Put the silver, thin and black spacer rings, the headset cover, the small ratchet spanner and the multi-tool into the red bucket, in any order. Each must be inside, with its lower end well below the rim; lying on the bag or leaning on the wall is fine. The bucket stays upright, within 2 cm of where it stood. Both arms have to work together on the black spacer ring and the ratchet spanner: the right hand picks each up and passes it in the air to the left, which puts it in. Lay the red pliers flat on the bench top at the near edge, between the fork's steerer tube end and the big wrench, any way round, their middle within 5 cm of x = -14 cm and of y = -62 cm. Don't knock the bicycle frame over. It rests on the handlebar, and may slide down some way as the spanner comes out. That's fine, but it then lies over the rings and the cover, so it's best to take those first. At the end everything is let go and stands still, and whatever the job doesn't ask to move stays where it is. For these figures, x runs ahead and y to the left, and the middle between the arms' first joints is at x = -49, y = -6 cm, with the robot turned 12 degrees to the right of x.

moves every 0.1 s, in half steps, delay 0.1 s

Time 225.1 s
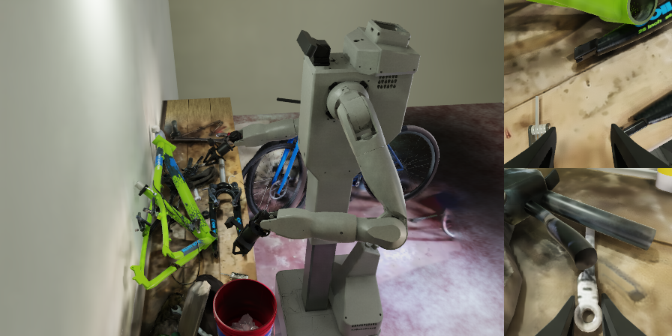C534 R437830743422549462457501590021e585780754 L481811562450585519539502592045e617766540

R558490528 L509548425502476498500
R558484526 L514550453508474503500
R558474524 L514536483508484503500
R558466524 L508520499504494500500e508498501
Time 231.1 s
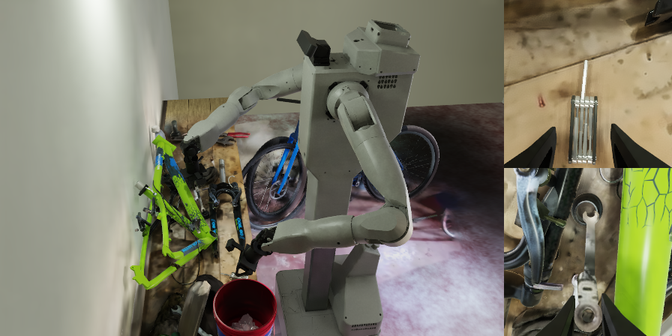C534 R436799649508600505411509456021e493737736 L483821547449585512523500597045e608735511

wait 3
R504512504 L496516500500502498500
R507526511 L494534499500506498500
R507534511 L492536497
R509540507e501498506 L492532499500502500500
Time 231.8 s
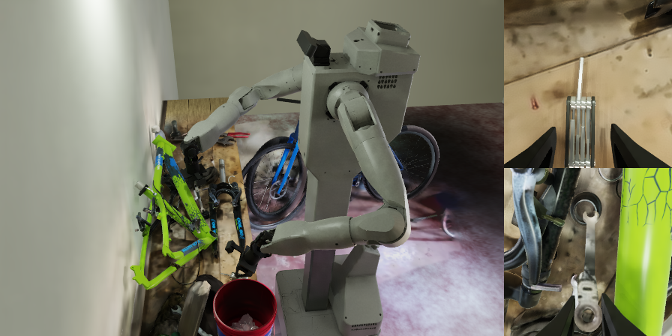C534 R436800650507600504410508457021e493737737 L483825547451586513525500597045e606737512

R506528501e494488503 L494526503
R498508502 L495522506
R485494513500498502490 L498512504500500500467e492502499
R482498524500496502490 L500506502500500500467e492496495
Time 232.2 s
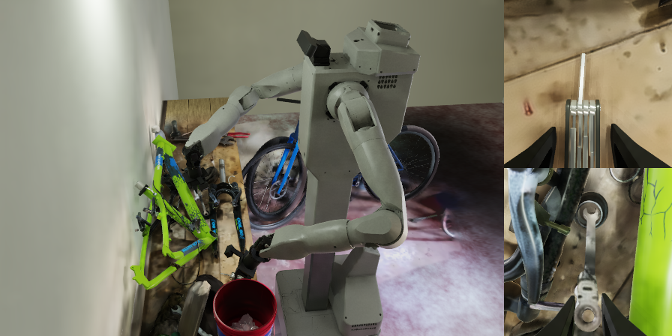C534 R438806651508600505411510455021e493737738 L482830547451586513526500597039e605740513

R477500536502494502490 L498498498500502500479
R472500540502492502490e490472521 L500498500502502500485
R470498541502490502490e488468521 L498478500500500500485
R466490545504490502490 L498460500500500500485
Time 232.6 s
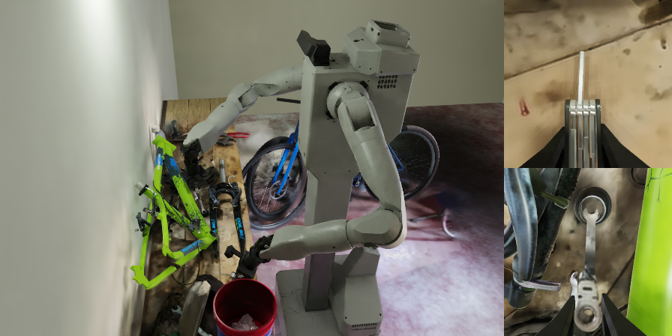C534 R435806656507600506413509451021e492734741 L482831547451586513526500596028e604738512

R463490547502494502490 L499436490498510500490
R467496547502494502490 L504428480496518498490
R478502538 L506442474494516497490
R478502538 L503440470492516497490
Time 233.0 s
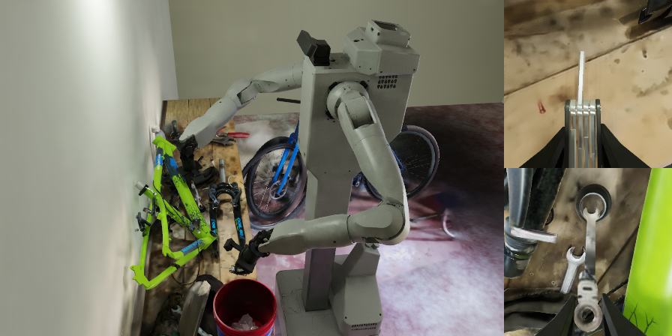C534 R429805664506600507416509446021e491730744 L482819545452586516532501595028e603729507

R476502540e498482518 L508440477494520495490
R474502546e498480520 L510434479496524496490
R479468534 L502416462492528497490
R488444517 L504424462492524497490
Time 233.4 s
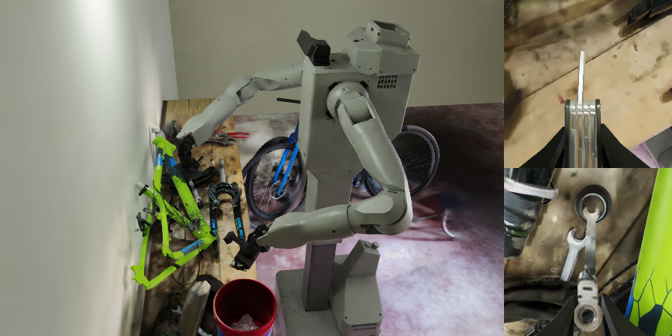C534 R426805671507600507416510446021e491728747 L483808541456588519545502589028e600712501

R494452501 L507432471492522495490e456360474
R509472473497508508490 L510458483494516495490e467402485
R531492453497518510490 L501468490496510498490e481440492
R546500440497518512490 L487476493
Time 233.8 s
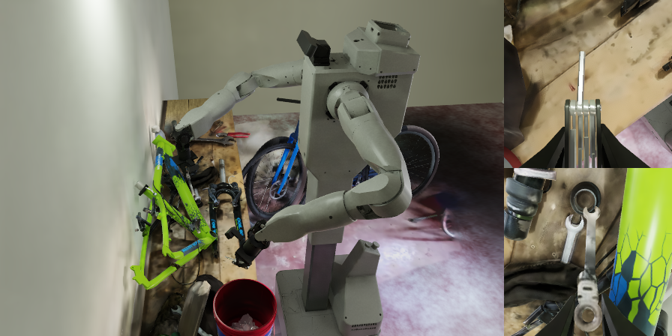C534 R425796670503600506413506451021e491725749 L485799536461590521554504584028e595695497

R546502438497516512490e501508492
R540502438497516512490e499510486 L516516504
R538496433497518514490 L512510505
R535500431496520516490
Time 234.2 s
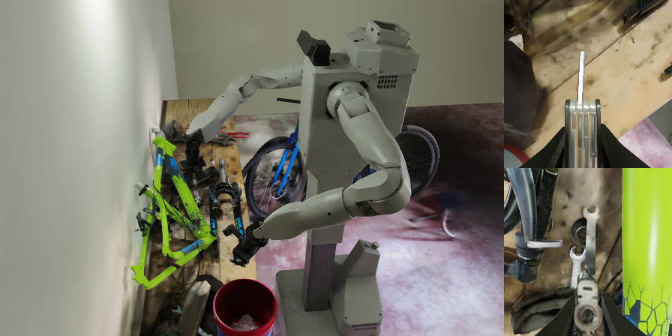C534 R433797660497600505407499464021e491727748 L484797536460590521555505583028e594692496

R535506431498518516490
R524512454499510508490
R520514458501506508490
R514516461503510510490
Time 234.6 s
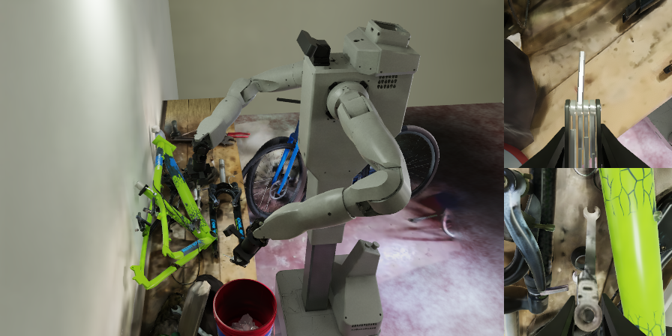C534 R439797649489599505404491475021e492731743 L484797536461590521555505583028e594692496

R512516461501510512490e545600454
R521522466500506504490e544590462
R525532470502508504490e550594459
R523532472502506504490
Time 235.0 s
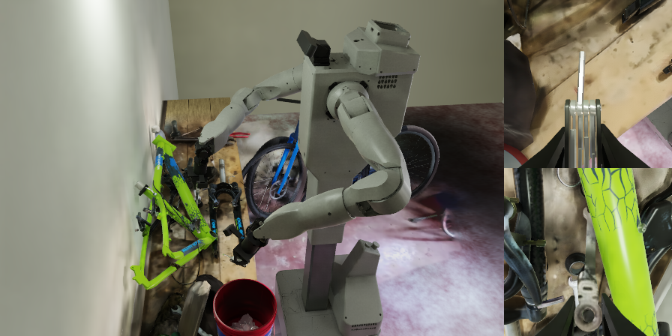C534 R438797645483598507403484480021e496741738 L484797536461590521555505583028e594692496

R523526470500506502490
R516518477502506502490
R508514481502506504490
R510514481502504504490
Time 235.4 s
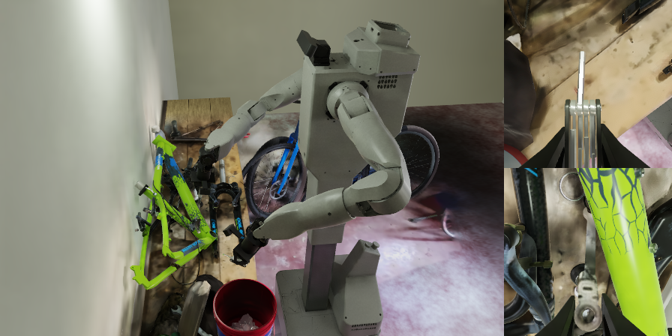C534 R441801641480598509403482484021e503753731 L484797536461589521555505583027e594692496

R510514481500504504490
R512514483
R509510489
R504504496e509512489
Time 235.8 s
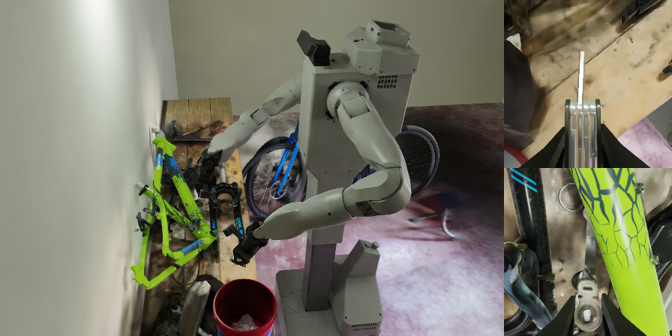C534 R442803638479597509403480486021e507758727 L484797536461589521555505583027e594692496

R498500500e507508491
hold
R504504496
R502502496
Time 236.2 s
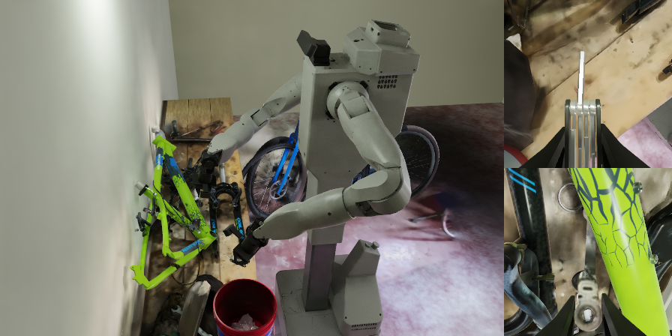C534 R442802638478597509403480487021e508759726 L484797536461589521555505583027e594692496

hold
hold
hold
hold
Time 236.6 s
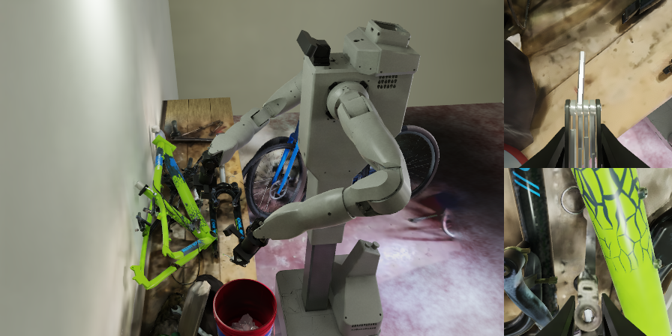C534 R442803637478597509403480487021e508760726 L484797536461589521555505583027e594691496

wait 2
R493510505 L503488486498504500490
R494510503 L504482478496506502490
R491520507 L508472463490510499490
R496514504 L505474468492508499490
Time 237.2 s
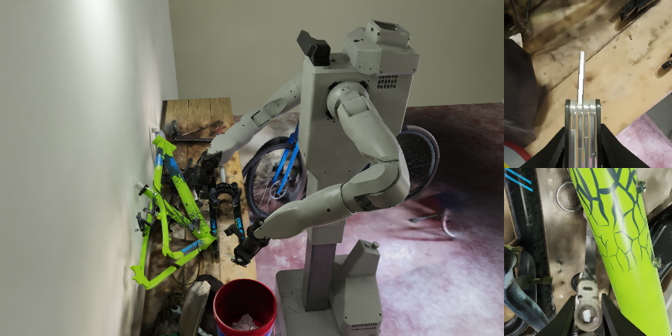C534 R441804639478597510403479487021e509760725 L485795534461590521557506582027e591684496

R496514502e519520486 L506464460492510501490
R496514502e522522484 L507456450490512501490
R497516510500496500490 L512448439486516501490
R498516520500490498490 L504442436486516503490
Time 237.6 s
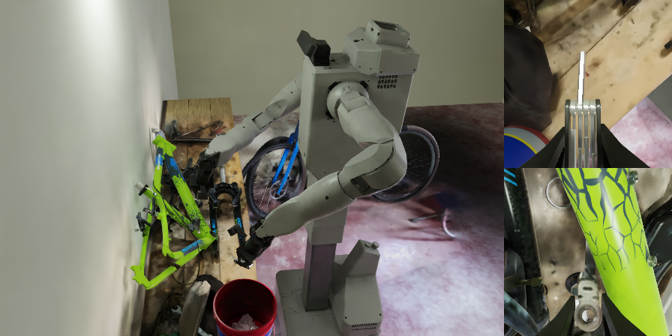C534 R439806640477597509403479487021e511763724 L488790527463591520563509577027e588669497

R491512529500488498490 L502444438486516503490
R490514537500486498490 L506450434486514503490
R488516543502486498490e516508526 L508456432488514501490
R488516543502486498490e515506528 L508456432488514501490
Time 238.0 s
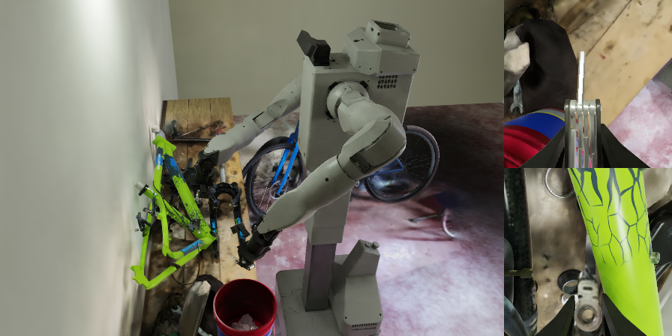C534 R436806643476597507405478477021e513764727 L490781517464592517571515569027e586653500

R492518537500486498490 L505460428490512503490
R490516539500484498490 L507464428490510503490
R488516543502484498490 L509474425492506501490
R486516545502484498490 L509478427494506501490
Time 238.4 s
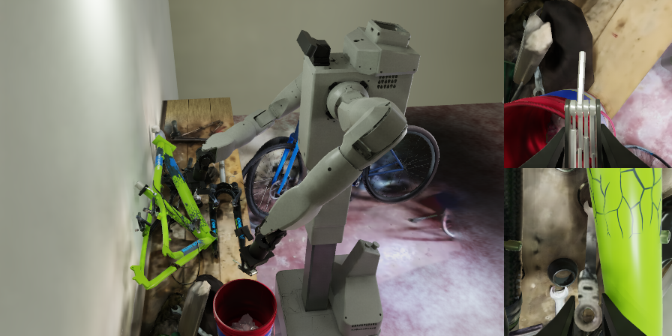C534 R434807649476597503408478467021e514764731 L492774504464592515576520562027e586645503

R486516545502484498490 L505488424
R484516547502484498490e494480544 L505496422e513518493
R484516547502484498490e492478545 L505516426e511536485
R481516550502482498490 L500532434
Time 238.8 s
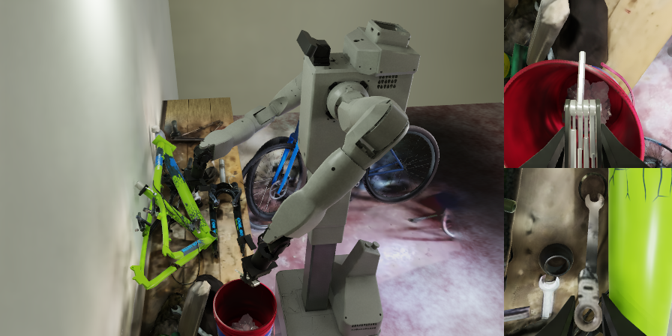C534 R431809654475597500414478455021e514762737 L493772490464592513578522559027e587645503

R485514553502488498490 L499554450
R491514549 L496566459
R497514550 L492574473500500496490
R501514548 L496580480
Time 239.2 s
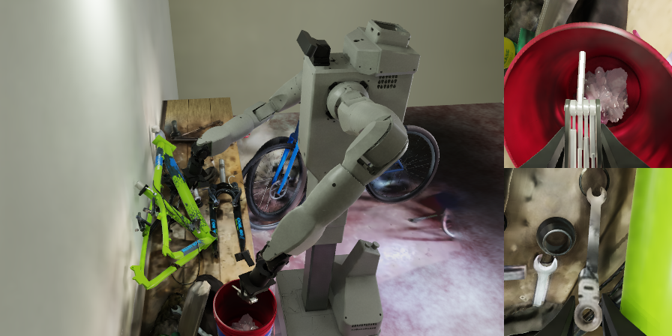C534 R427810662475597499417478448021e514760743 L490780480463592513578523559027e587657500

R505514549 L496584484
R505514549 L499588486
R505492533 L503584492
R506490517 L510564497
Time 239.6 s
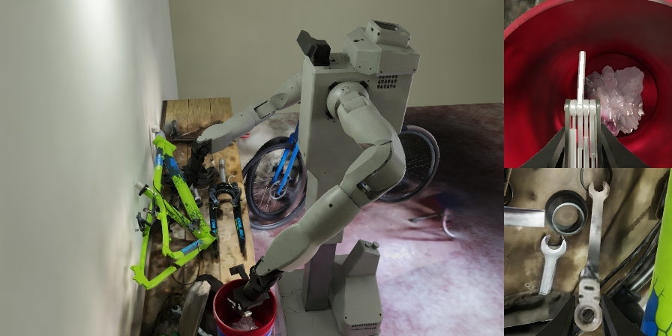C534 R427811670475597499417478449021e516759748 L486792477463592513578523558027e588674497

R506472505 L512554499
R504478500 L507544495
R508474475494502495490e484486498 L497538494e541608508
R504484478494504495490e484488498 L508548497
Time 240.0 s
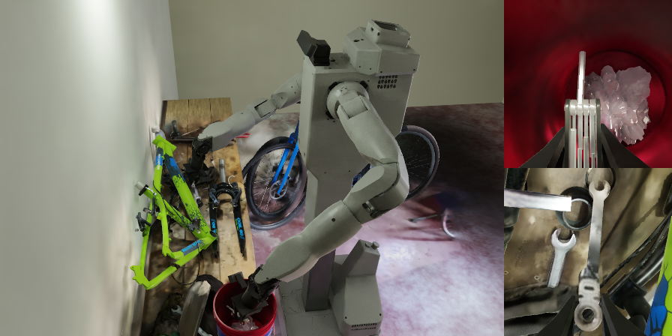C534 R429809671477597500417480448021e516758749 L485799477464592513579523557027e593690496

R507476465493504493490 L506556499
R508484475494504495490 L492538501
R514484457495504493490 L482534500502496504490
R517482443495506493490 L482536498
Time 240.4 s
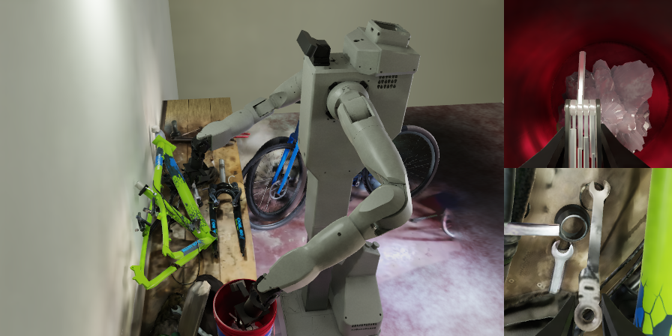C534 R430806667480598498414482452021e514757747 L487809477466593514579520558027e598708499

R521482430497508494490 L486524497
R523486424498508496490e470490459 L492510501
R515492451e474484479 L500502498
R508496463502502498490 L498498496
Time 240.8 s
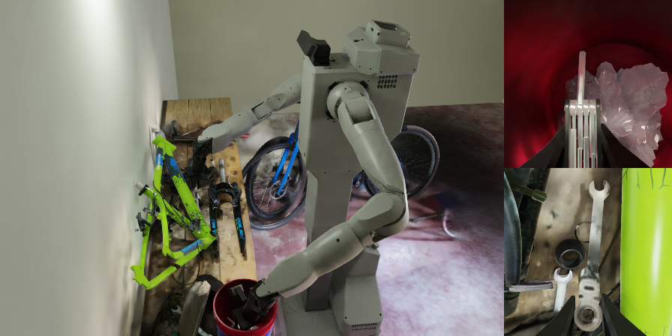C534 R435805654484599498412484456021e511757741 L486813476465593513578521559027e598716501

R501496468502506498490
R508500463504506498490
R509498467e481486484
R508500475502502498490e479482490
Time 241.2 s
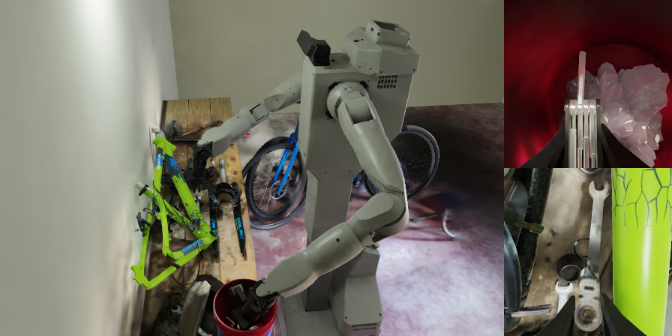C534 R436805649485599500410486458021e508756736 L485813476465593513578521559027e598716501

R500496484
R495494487502506500490
R502498482504504500490
R506500478
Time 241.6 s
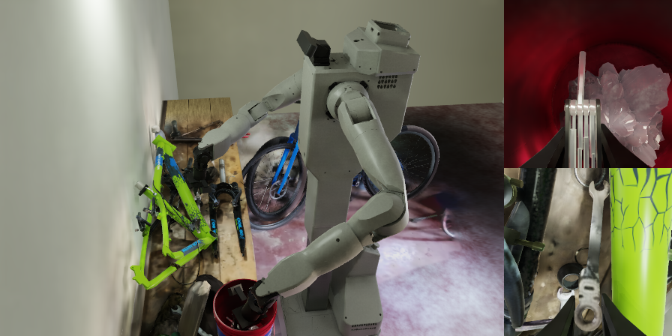C534 R437806646486599503409488460021e505754734 L485812476464593513578521559027e598716501

R504500480502500500490e481484488
R504500484504502500490e481482492
R497494490
R495492493
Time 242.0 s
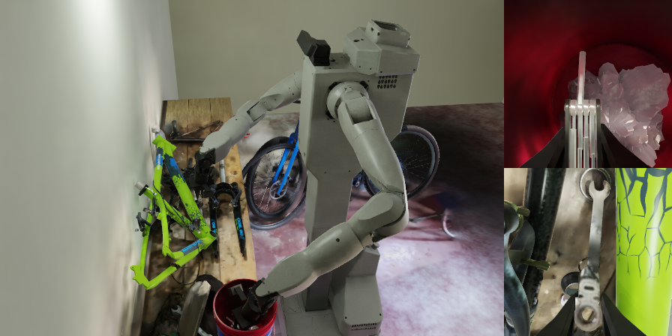C534 R439807643486599506409489460021e503753732 L485812476464593513578521559027e598716501

R498494496
hold
hold
R503510506 L500500500500500500518
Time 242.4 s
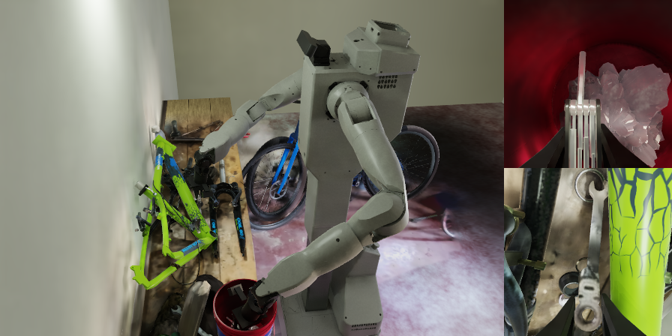C534 R439807642485599506409489460021e503753731 L485812476464593513578521559027e598716501

R509524513 L500500502500500500518
R509534511 L500500500500500500515
R507540511 L504502500
R504526504 L503474508502504496500
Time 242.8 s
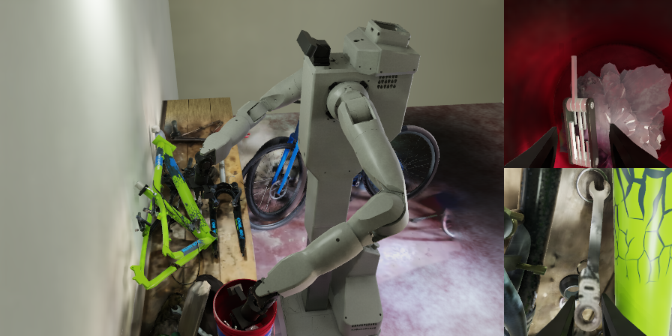C534 R439810643485599506409488461021e504754732 L485812476464592513578522559043e597715501

R502510502 L502446516503508492500
R502504502 L500422518503510490500
R502504502 L497444506501506494500
R499504506e493490507 L503452510501506494500
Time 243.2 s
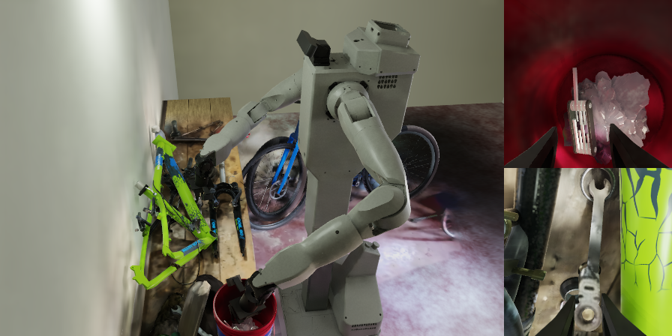C534 R439811643485599506409488461021e504754732 L484801479468593517581518556043e596706499

R495502512e491486509 L510458521503506490500
R495500512 L514470519501506490500
R490500517504500500490 L501458510499508494500
R495500512 L499466508500506496500
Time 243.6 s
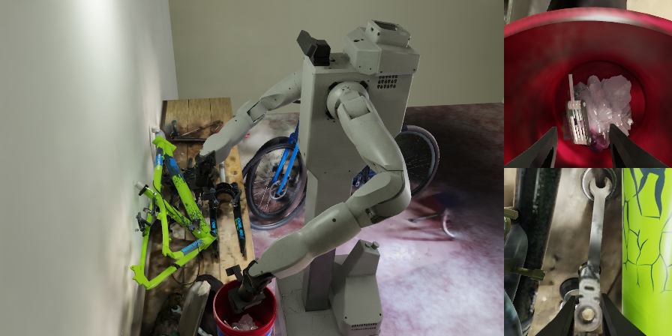C534 R439812644485599505409488460021e504753733 L485794482473594519583513554043e593693497

R497498508 L508484505499504494500
R493498515 L502468518501504494500
R486498523504498500490 L503452534505506492500
R486498521 L498452524503508494500
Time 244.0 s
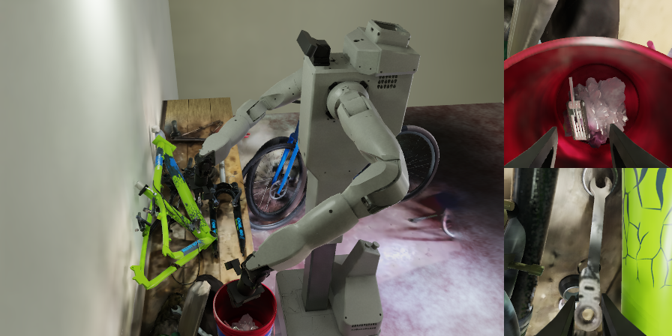C534 R438812645485599506409489460021e503752733 L486789485477595521585509552043e590684496

R482496524504500502490 L478436522500506502487
R481496528504498502490 L489444531502504500487
R479496534506496503490 L499452552504506498492
R476496538506498505490 L491450557504506502500
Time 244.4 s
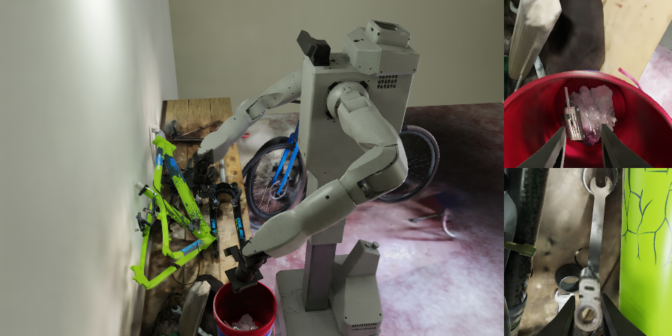C534 R435811649484598508410489458021e502751735 L485779491479595524587506549030e588673497

R476496542506498505490e491478527 L486456561503506510500
R476498544e491478529 L486464565501508514500
R473496548 L491478569500512516500
R471500551 L487480573502514522500
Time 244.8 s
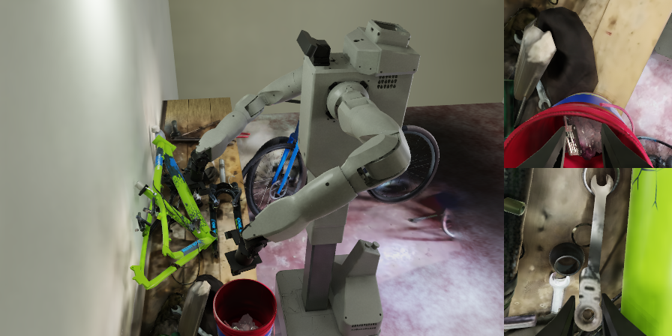C534 R432811655482598511411489456021e501748739 L483773503475593526588511546030e589665498

R483476535 L489484571500514526500
R492452517 L491488573500516526500
R499458510498484502490 L489488575499518528500
R497478512494468501490 L489492573497518528500
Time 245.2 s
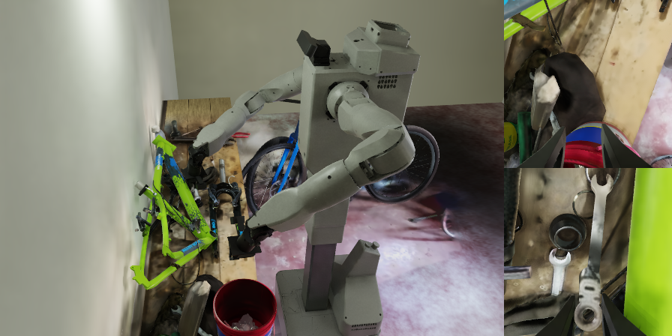C534 R429807661482598512412489454021e501745744 L481770517461587529589527537030e591661498

R502502524494460499490 L493498574497518528500
R505512537496462498490e509482549 L493498576499518528500
R505514535498462498490e508482545 L495500576500518526500
R502506526498462498490 L493502576500518526500
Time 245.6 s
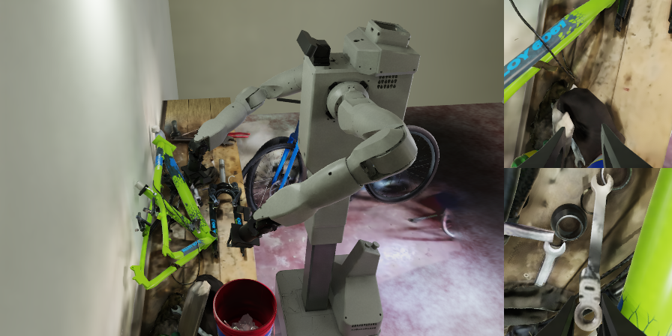C534 R429807665480598503427487433021e502743751 L478769530448579532585546525030e593661498

R490496521494462499490 L494506580501518528500
R490496519494462499490 L497508578502518526500
R492502523496462498490 L496508580500518526500
R492506523496462498490 L495506578500516526500
